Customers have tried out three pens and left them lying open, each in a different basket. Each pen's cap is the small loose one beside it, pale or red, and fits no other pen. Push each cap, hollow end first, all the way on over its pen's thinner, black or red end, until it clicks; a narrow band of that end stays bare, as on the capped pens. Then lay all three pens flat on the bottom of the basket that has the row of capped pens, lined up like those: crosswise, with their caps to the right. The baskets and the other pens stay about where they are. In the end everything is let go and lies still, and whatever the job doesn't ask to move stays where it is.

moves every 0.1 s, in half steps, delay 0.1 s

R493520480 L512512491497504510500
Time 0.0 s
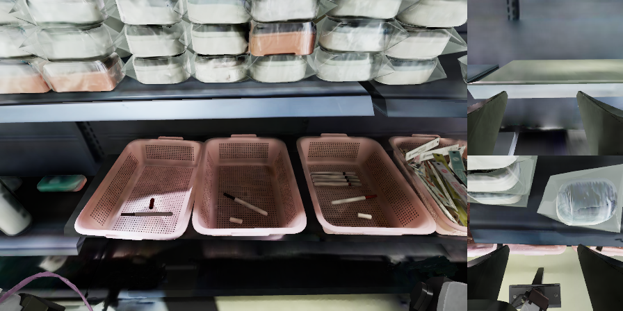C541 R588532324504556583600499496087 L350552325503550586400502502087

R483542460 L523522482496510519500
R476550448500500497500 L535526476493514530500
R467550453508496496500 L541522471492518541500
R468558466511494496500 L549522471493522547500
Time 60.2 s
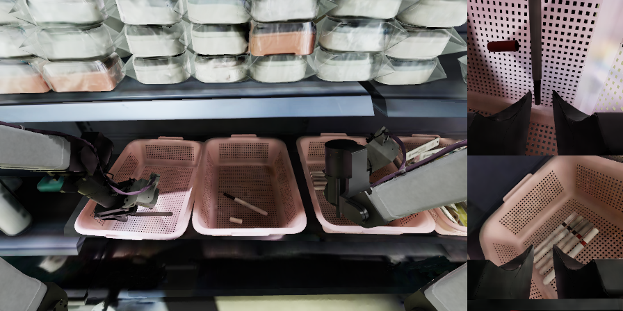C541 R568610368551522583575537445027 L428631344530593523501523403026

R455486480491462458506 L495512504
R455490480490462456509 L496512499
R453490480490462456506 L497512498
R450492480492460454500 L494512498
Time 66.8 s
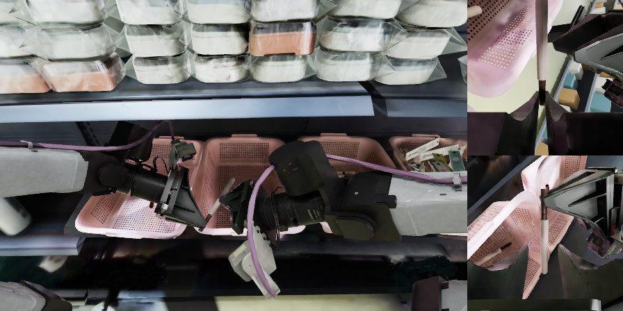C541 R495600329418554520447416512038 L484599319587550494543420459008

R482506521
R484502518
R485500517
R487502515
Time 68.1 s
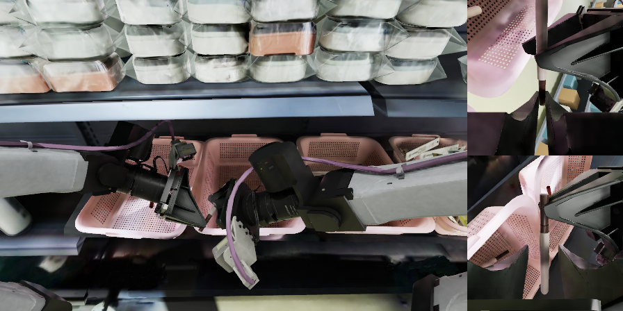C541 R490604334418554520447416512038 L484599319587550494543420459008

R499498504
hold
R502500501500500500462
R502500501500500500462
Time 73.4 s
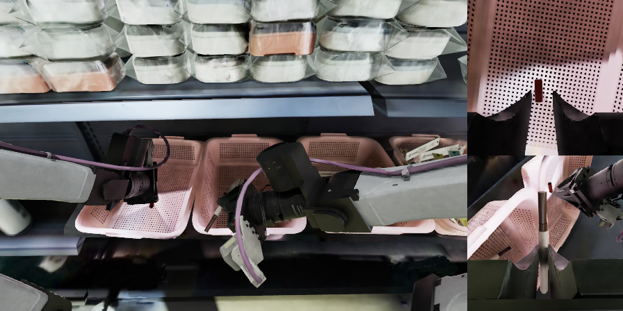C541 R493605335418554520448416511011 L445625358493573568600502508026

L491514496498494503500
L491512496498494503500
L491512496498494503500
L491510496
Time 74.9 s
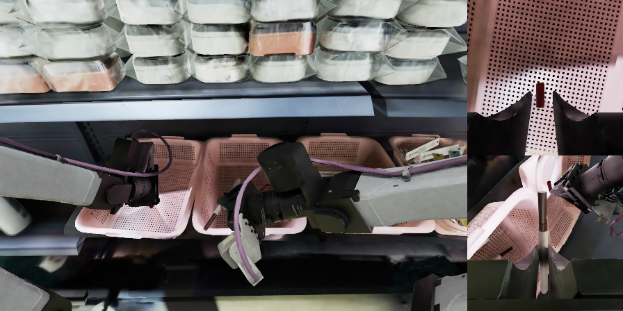C541 R492604334417551522453414520011 L445630358492573568600503508026

R489484484462536521490 L500522497497508500500
R491488486459538522490 L497514498497506500500
R492490487459540522490 L495514494494504501500
R494490488458540524490 L496514492493504500500
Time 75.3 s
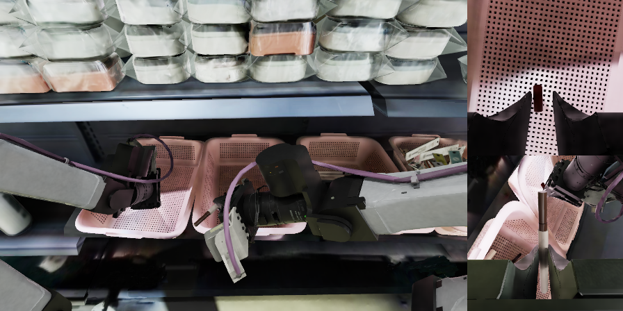C541 R491602331415546527467415542011 L446631359493572569600503507026

R494488488459540525490 L496514492493504500500
R494488488459540525490 L496512492493504500500
R492488487459540525490 L495512494494504501500
R494486488459540525490 L495512494494504501500
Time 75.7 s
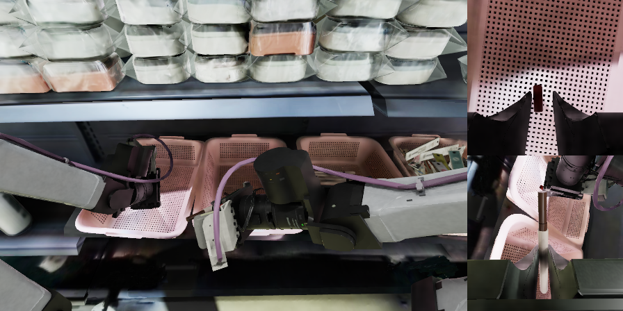C541 R489601327415542532485422561011 L446631359494572569600503507026

R494484491460540527490 L495512494493502502474
R493478492461540529490 L495512494493502502474
R493476490461540529490 L495512494494502501489
R493474490460540530490 L495512494494502501489
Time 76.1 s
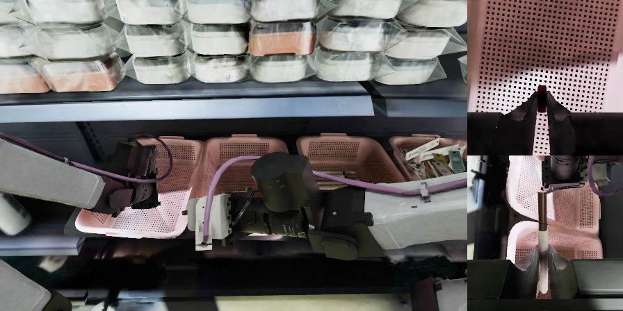C541 R489601324417540539504435576011 L446631359495572569600502505011

R490470493462540531490 L493482492496500502489
R489468494463542533490 L493454492
R488468493465540534490 L507438500499504492490
R485464494464540535490 L524428518508506479490
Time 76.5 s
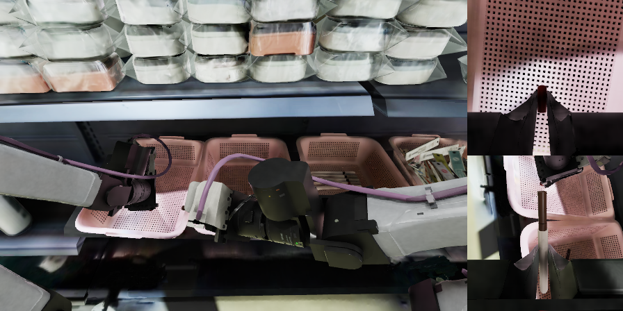C541 R488602321420540546524451584011 L444630354493578563600505505011

R484466495465542537490 L541420535518510469490
R482468497464542538490 L549416534520512463490
R481472499464542538490 L553424526516512462490
R480478500464542538490 L557428524514512461490
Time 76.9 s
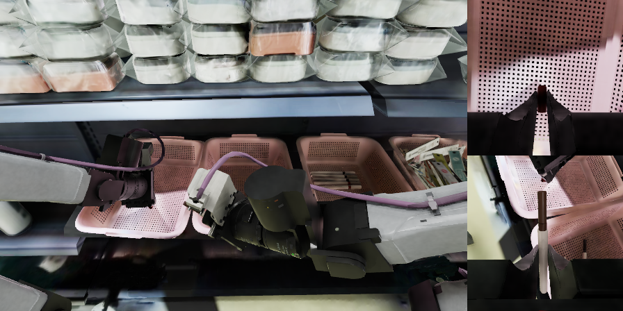C541 R487602318424538553545471585011 L448625355506576564600492500011

R477486501465540537490 L558432523513512460490
R477496501465540537490 L556432522514512458490
R479502502464540535490 L554426525514512458490
R480506503465540534490 L553422526515512456490
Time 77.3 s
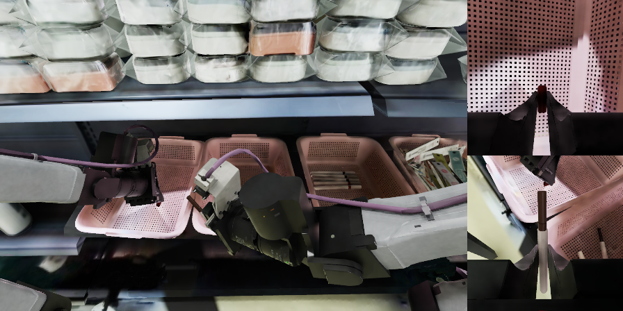C541 R485603316429537560562493578011 L453622354522575563597476495011

R484508505465540534490 L551420525515512456490
R482506507465540534490 L548414526516512457490
R483500510467540535490 L549412521514514458490
R482498511467540535490 L549408518514514458490
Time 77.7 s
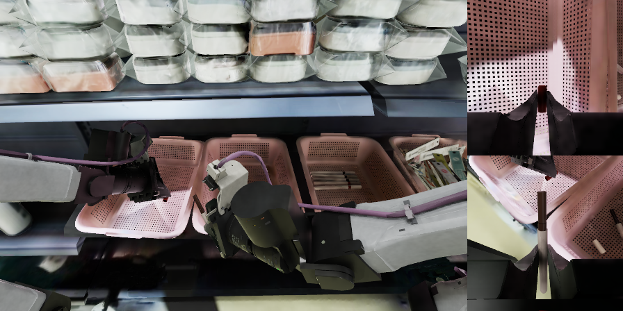C541 R484606317435539565574514565011 L458618355537570562591460491011

R480490513467540538490 L551408518515516459490
R479486515467540538490 L553408516515516459490
R480482517467540538490 L554412515513518460490
R482480521468540536490 L553416512510518460490
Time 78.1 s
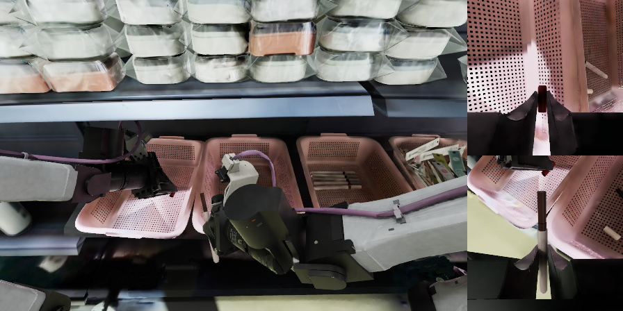C541 R482606317441542569580535548011 L463612354552562559582445485011

R482478524468540536490 L554418510510516460490
R481476526468540536490 L554424510507516460490
R482476531467542538490 L561430508504516461490
R482478531469542539490 L568434503500518463490
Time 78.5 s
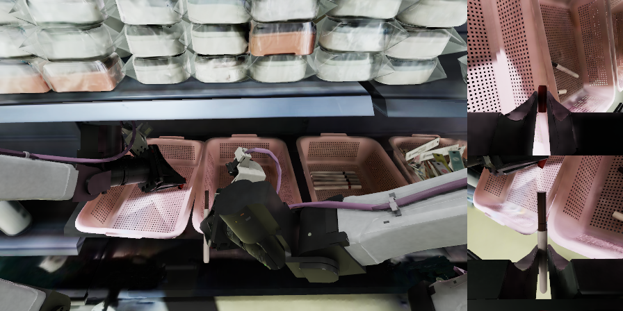C541 R481605319446547570581553527011 L469605355565550557570432479011

R482484531470542537490 L576438494498522466490
R483488530470542537490 L587442487497526468490
R483492530472540534490 L587448483496526472490
R484494528475538531490 L579456481497524478490
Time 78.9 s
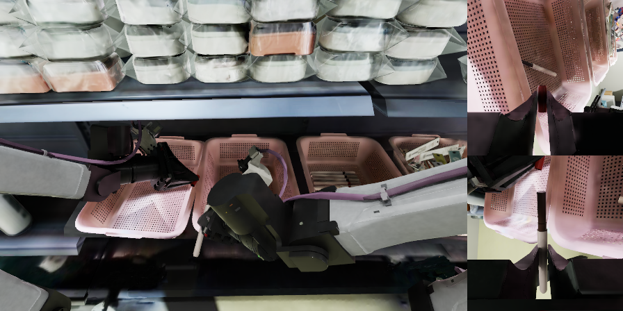C541 R479604321451551571574567503011 L479603353577543548558422476011

R485494527480534527490 L567458483497522480490
R486490522487526520490 L546458494501516486490
R487490520493522517490 L541458495502514487490
R489490522492520514490 L538458496506512489490
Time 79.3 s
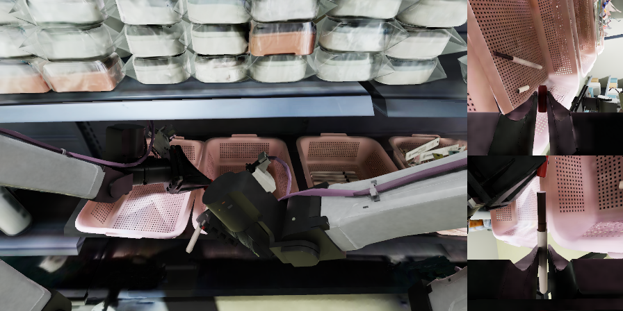C541 R478605323454554570567573488011 L485603350582541540552418477011

R489494522493520512490 L540462493506512489490
R489492522494518511490 L538462496506512489490
R489492519497516510490 L534462498506512489490
R489492519497516510490 L533462499504510491490
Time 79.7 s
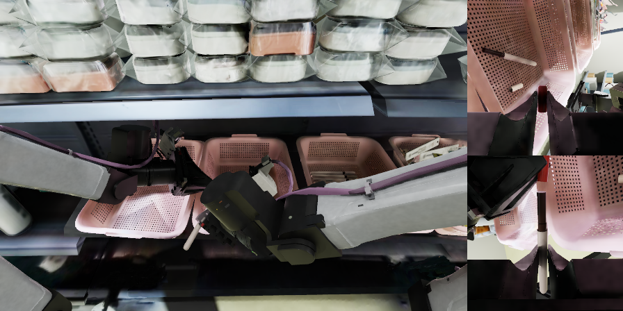C541 R478605324456556570563575480011 L488603348584541536550417477011

R489494519496516509490 L534460498507510490490
R490494520497514508490 L533460499507510490490
R489490519500512507490 L528462503507508490490
R488488516502510504490 L522462507509508492490
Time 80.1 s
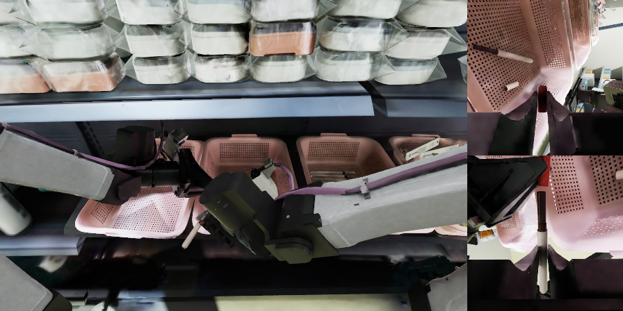C541 R478606325457557570560576475011 L490604346585540533549416476011

R489490514502508504490 L520460507509506492490
R489488514503508502490 L520458507509506492490
R489490514503506502490 L520458507510506493490
R493492512504506501490 L520460507510506493490
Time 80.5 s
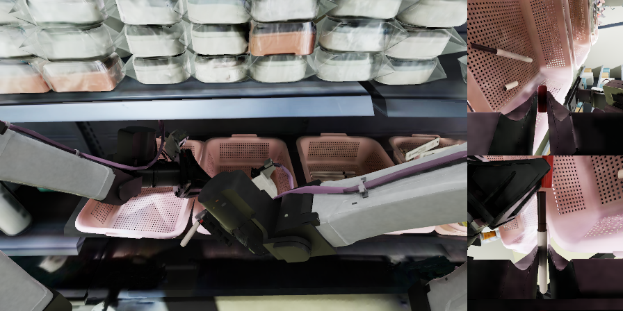C541 R477605325457556571559577474011 L491603347586539532548416476011

R497496508 L515466506508504493490
R499496504 L509478502505502496490
R499496502 L504486501
L502490501
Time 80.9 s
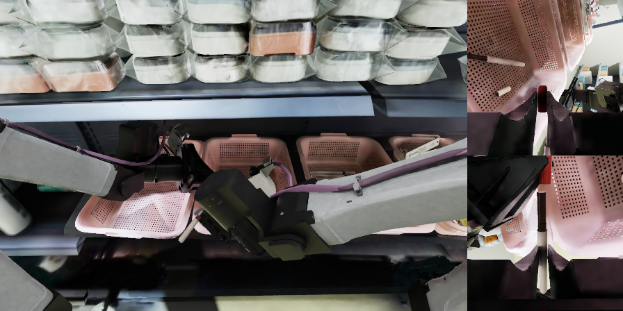C541 R477604327459555573558577474011 L492600347587537532546415473011

L499490502
L499492502
L500492500
L499494502
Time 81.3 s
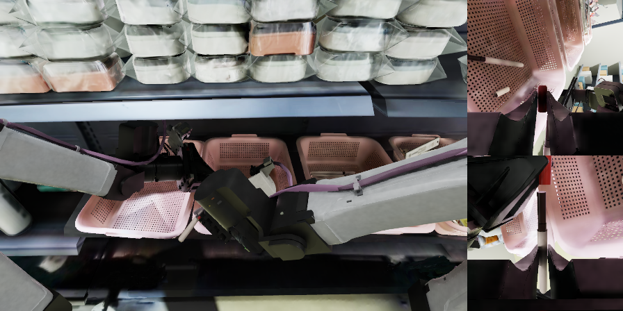C541 R477604327459555573558577474011 L493599347588536532545415472011

hold
hold
hold
hold
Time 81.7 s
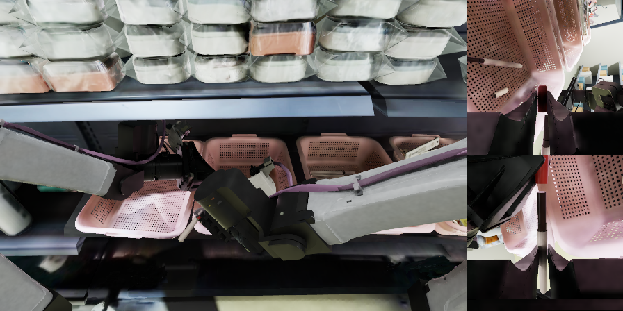C541 R477604327459555573558577474011 L493598347588536532545415471011

R496500502496498502490
R493500502492496504490
R491502498492496504490
R494506498493496502490
R495508496494496501490
R497508498
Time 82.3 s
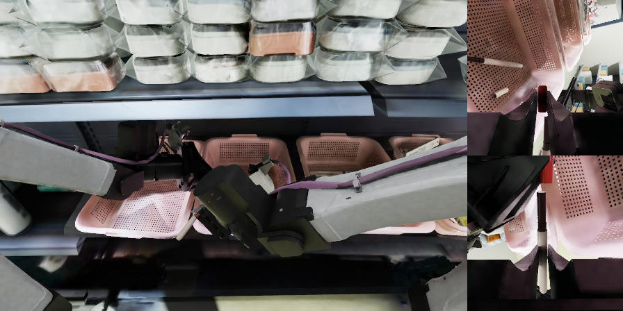C541 R476604327457556571557578473011 L493598347588536532545415472011

R498506499
R498506499
R498504499
hold
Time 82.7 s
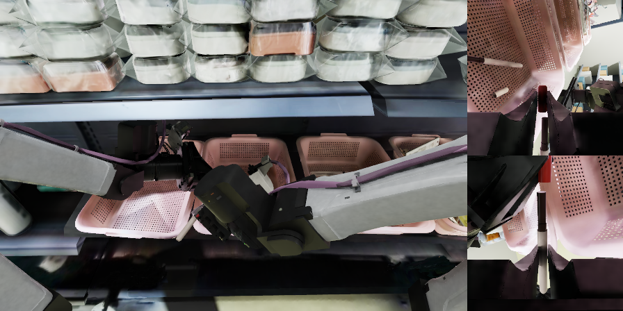C541 R475604327457557570557577473011 L493599347588536532545415472011

hold
hold
hold
R505500506
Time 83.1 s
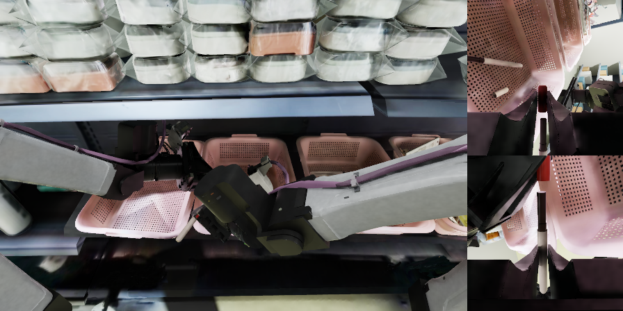C541 R475604327456557570557577473011 L493599347588536532545415472011

R507498510500504500490
R509498514
R509498514501504498490
R508496513
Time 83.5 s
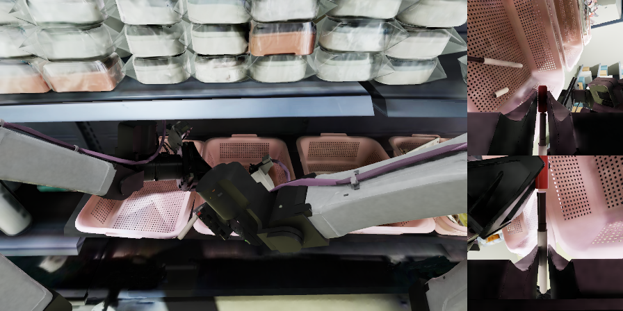C541 R476604329458557570557577471011 L493598347588536532545415472011

R508496513
R509498514
R508498513502502497490
R505498506
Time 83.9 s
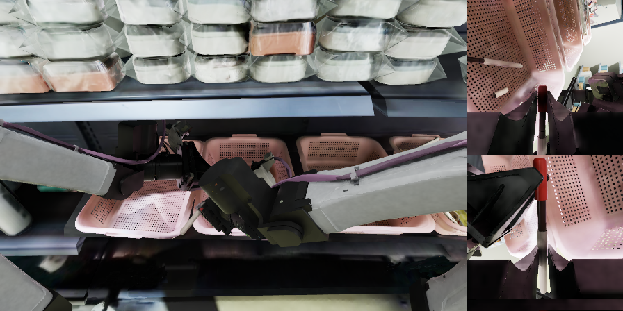C541 R477604331458558570556577470011 L493598347588536532545415471011

R504498505
R504498505
R504498505
R504498505
R504498505
